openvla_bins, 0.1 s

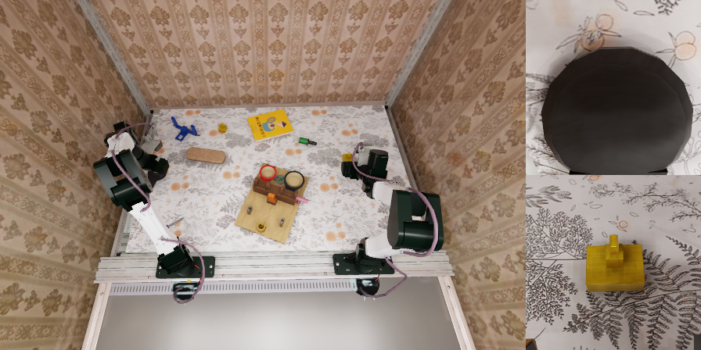R 366 -43 1031, -2 -36 93, 100 -6 0, 68. L -450 -30 1072, 8 35 93, 97 20 -16, 92. Camera 958, -3 -49 -87

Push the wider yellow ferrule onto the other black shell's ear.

128 128 128 128 128 128 190 128 129 131 128 128 128 255
